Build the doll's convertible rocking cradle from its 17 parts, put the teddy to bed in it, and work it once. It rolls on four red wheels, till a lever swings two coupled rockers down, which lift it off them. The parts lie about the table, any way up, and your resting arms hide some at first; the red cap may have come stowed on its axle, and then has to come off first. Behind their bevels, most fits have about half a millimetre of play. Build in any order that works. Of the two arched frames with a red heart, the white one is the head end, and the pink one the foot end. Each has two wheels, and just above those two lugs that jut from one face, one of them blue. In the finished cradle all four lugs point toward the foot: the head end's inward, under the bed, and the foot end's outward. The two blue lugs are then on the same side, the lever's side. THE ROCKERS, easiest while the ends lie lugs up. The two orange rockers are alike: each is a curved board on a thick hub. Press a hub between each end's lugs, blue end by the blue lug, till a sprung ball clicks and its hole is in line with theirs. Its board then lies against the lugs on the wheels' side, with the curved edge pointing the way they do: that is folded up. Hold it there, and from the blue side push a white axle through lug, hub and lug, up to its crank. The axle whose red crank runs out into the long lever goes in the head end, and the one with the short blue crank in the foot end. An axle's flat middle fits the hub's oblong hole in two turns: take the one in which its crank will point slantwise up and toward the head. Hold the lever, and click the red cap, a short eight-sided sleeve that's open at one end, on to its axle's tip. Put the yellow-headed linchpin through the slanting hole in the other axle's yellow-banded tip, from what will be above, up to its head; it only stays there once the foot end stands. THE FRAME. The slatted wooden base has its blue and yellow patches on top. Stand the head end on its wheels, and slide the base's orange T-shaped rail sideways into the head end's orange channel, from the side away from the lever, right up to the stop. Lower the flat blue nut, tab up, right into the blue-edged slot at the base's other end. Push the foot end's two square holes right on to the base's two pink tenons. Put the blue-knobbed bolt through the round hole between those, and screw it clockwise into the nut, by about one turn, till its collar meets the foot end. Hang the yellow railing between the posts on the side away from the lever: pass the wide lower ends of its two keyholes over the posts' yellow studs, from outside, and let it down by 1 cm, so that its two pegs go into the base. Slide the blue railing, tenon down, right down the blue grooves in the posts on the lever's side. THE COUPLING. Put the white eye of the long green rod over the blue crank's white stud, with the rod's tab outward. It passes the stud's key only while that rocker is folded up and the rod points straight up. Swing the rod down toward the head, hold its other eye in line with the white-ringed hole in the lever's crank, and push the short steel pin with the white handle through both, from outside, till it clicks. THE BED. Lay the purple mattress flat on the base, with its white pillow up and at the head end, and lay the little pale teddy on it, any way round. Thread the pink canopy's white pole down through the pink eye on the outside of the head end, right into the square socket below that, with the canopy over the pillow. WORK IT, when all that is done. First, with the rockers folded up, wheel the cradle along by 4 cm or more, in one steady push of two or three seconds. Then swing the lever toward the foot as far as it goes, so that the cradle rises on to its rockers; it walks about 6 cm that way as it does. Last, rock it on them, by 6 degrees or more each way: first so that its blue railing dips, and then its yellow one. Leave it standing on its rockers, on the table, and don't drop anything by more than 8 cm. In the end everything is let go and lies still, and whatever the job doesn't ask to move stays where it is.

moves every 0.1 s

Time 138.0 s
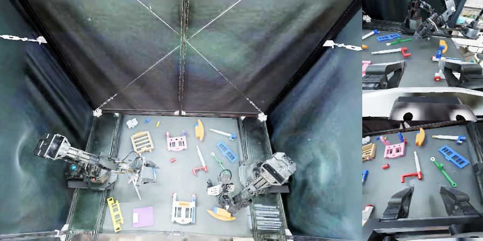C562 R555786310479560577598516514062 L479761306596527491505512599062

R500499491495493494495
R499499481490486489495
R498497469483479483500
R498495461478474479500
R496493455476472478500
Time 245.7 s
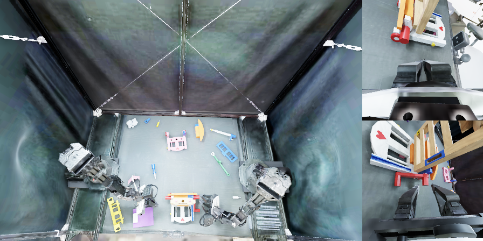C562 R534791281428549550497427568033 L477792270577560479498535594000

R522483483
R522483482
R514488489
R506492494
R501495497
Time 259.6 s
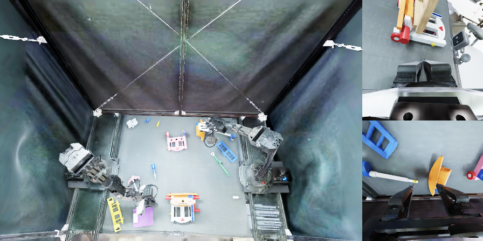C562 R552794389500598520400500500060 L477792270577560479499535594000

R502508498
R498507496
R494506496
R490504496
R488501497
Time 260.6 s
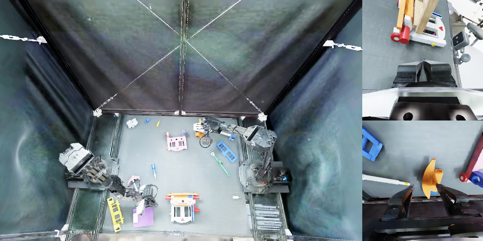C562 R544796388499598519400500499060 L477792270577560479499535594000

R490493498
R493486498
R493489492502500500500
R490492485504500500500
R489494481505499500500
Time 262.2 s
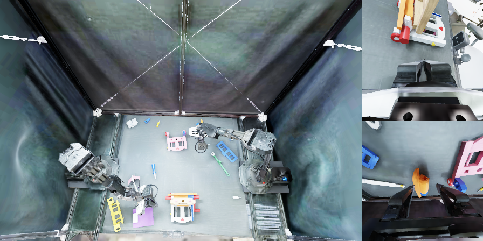C562 R537793381500597525400500499060 L477792270577560479499535594000

hold
hold
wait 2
R508500505
R516499510499500500500
R527499517497500500500
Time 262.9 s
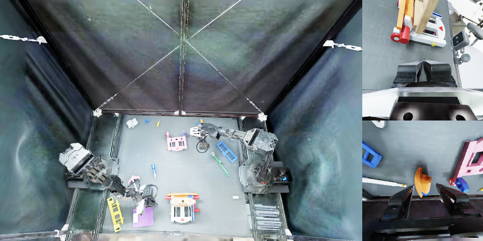C562 R540793382500597524400500498060 L477792270577560479499535594000

R535499523495501500500
R530502520496501500500
R523506515496501501500
R510509506
R503511503
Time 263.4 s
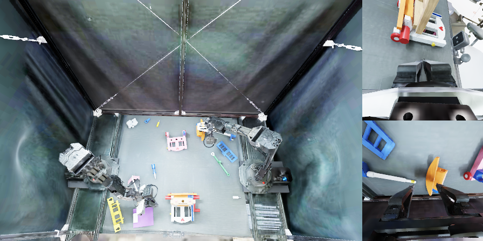C562 R549794388499598520400499499060 L477792270577560479499535594000

R497509501
R494508500
R492507500
R489505501
R488506501
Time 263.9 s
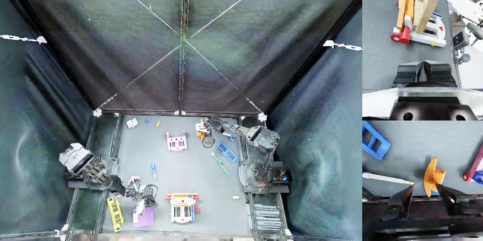C562 R547795388499598519400499499060 L477792270577560479499535594000

R488506501
R488507501
R488507501
R490507501
R490507501
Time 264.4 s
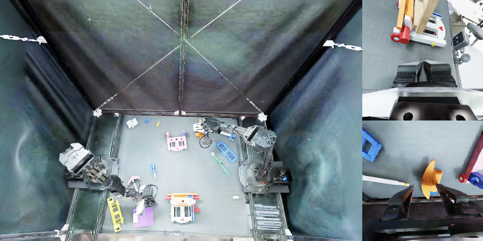C562 R544797388499598519400499499060 L477792270577560479499535594000

R493506502
R494505502
R496504502
R496503502
R497503502
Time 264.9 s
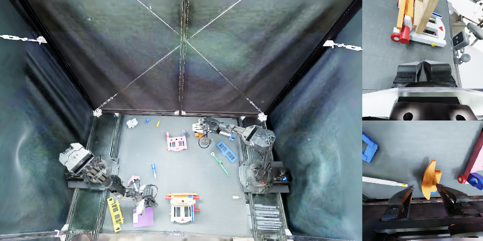C562 R542797388499598519400499499060 L477792270577560479499535594000

R498504502
R498503501
R499502500
hold
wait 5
R499499497501500499500
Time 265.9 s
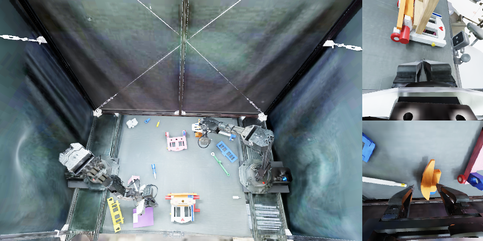C562 R542798389499598519400499499060 L477792270577560479499535594000

R497496495
R496497493502500500500
R496498491
R496498492
R499498494502500500500
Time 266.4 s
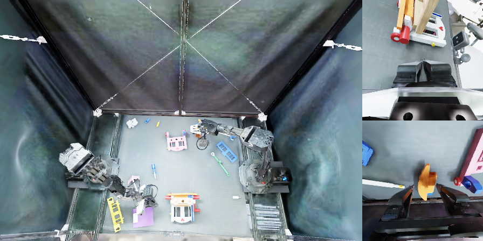C562 R539798386500598521400500499060 L477792270577560479499535594000

R501498495
R501498495
R501497496
R501497496501500500500
R501497496
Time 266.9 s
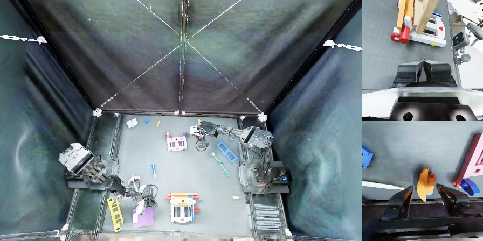C562 R539798384500597522400500499060 L477792270577560479499535594000

R500497496502500500500
R500497495
R500497495
R500497495502499500500
R501497495
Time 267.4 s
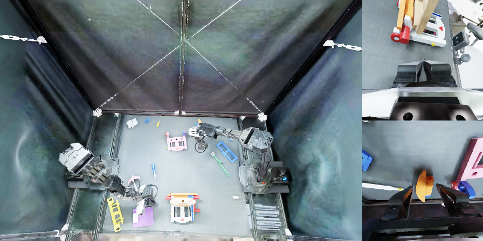C562 R538798383500597524400501499060 L477792270577560479499535594000

R501496496
R502495498
R503495500
R503495500
R503495500
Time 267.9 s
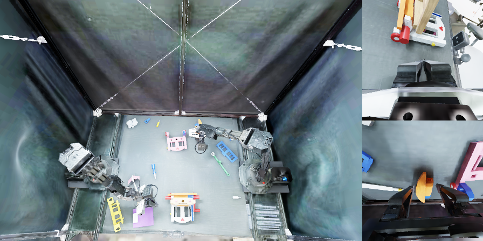C562 R538799382501597524400501498060 L477792270577560479499535594000

R502495501
R502497500
hold
hold
hold
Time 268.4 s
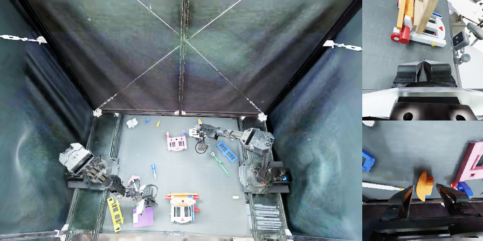C562 R538798382500597525400501498060 L477792270577560479499535594000

hold
R500502501
R499503501
R500505502
R500507502
R501509502
R502508501
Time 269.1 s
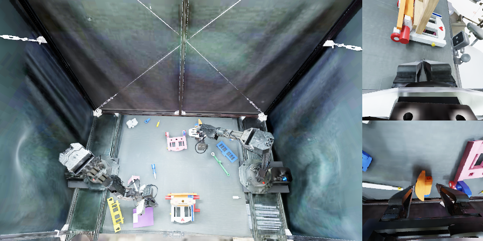C562 R537798382499597526400499498060 L477792270577560479499535594000

R503510501
R503511502
R503512502
R504513502
R503512502
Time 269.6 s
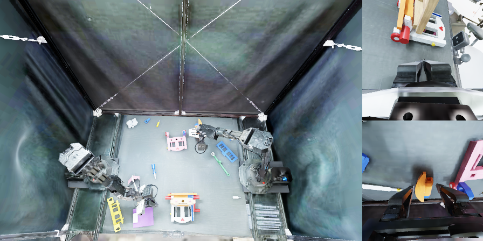C562 R537799383499597526400499498060 L477792270577560479499535594000

R504511502
R503509501
R503508501
R503507501
R503507501
R504508501
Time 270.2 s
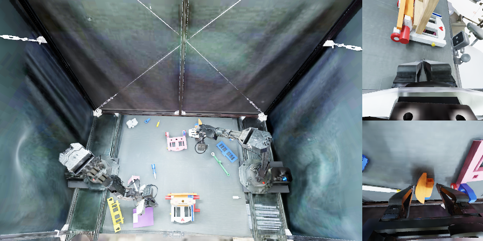C562 R537800383499597526400500498060 L477792270577560479499535594000

R503505501
R501502500
hold
hold
hold
R500500500500501501460 L498493485495505500540
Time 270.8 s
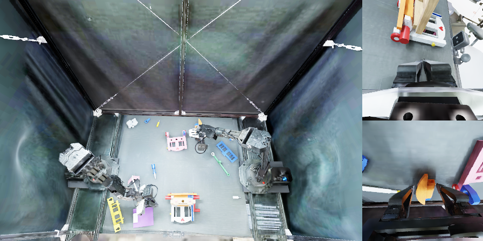C562 R538802383500597525400500498056 L477792270577560478499536593005

R500500500500501501460 L496486471491510501540
R500490500500500500460 L492473459488515503540
R500479500500500500460 L490464453488519504522
R498469498498507503460 L490449466494515506509
R493461497496512506490 L492438482501511506500
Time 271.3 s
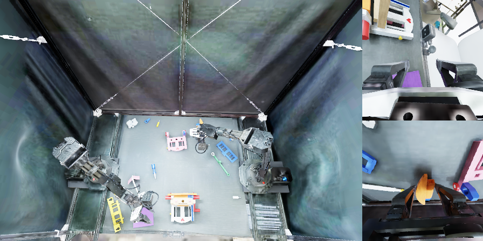C562 R539799382502597523400502501051 L472782255566560455512551585051

R488469490491527510490 L494431501505504505500
R484480483486539514490 L494431512506499503500
R479486479482545514490 L505440529509491497500
R476487477480547514490 L516448539510486492500
R473486476477547512490 L527457546507479492500
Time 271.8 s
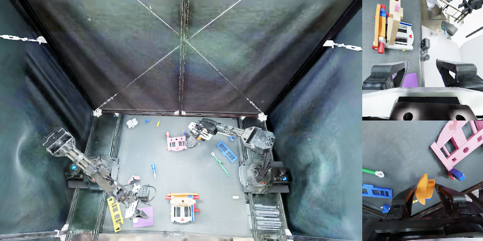C562 R534792374494600503418494557051 L471757260565566464506543590051

R470486475476546510490 L534460551503474493500
R468482475474545508490 L540470556497467498500
R466479476473544508490 L543476557492463502500
R464474477471542507490 L544486561487459506500
R462469479469541506490 L542492563484457508500
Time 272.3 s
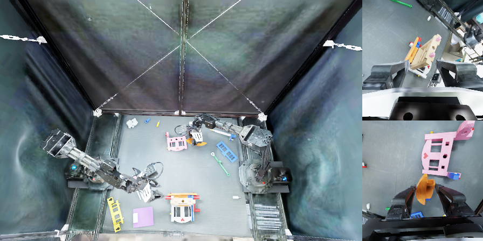C562 R522786361474592471482525595051 L488746286574567498456550575051

R461464481467539504490 L537496566482456508500
R460460482466538503490 L532497567482455507500
R461454486465535503490 L527498569482454505500
R461451488464533502490 L523499570482454504500
R466451492467527502490 L518500572482454503500
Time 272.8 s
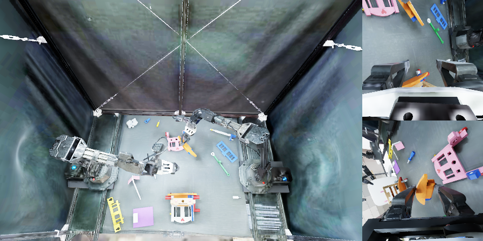C562 R507771354451571449534569564051 L500746314558577525419557512051

R470454495471522503490 L513500573482454502500
R479463498479514503490 L510502562486461501500
R484471500487509503490 L508505551489469500500
R490480501494504503490 L507506531494483500500
R493486501498501504490 L507506517498493500500
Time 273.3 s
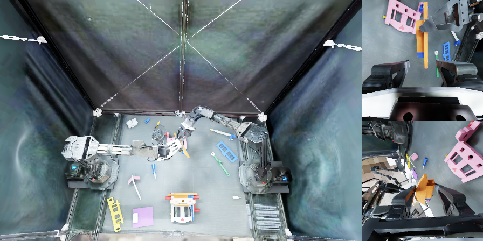C562 R501762352441557442544582536051 L503750336542584535424553464051

R495489502500500504490 L505502508
R495490502501500504490 L504499504
R495490501501500503490 L503496504
R496490502501500503490 L502496504
R496492501501500503490 L502496504
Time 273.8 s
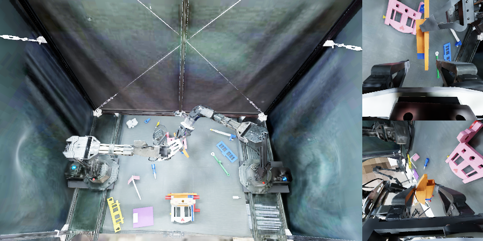C562 R500761353440556442543583535051 L504751336542584535424553464051

R498494500 L502495504
R499496500 L501497504
R499497500 L501499503
R500497500 L500500502
R500497500
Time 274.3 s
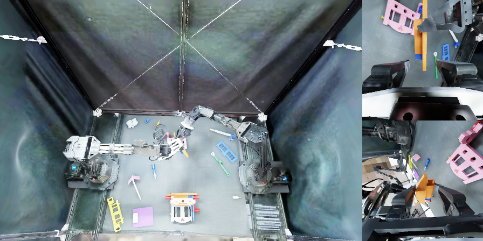C562 R500760353440555442542583536051 L504750337542583536424554463051

R500498500
R500498500
R500498500
R500498500
R500498500
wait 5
L504507503
L508515506500501499500
L511523510
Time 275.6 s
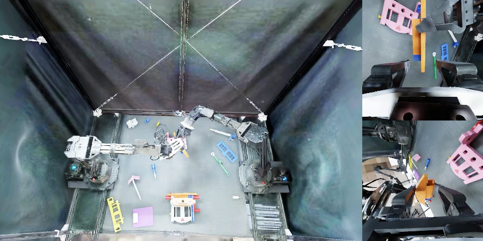C562 R500760353440555443542583536051 L506751338544583536425555463051

L511529510
L508527509
L506523506
L503517504
L501514502
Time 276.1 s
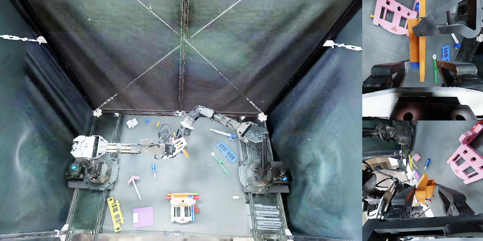C562 R500760353440555443542583536051 L510759342544582536425556464051

L499510501
L498508500
L497507500
L497507500
L497507500
L497507500
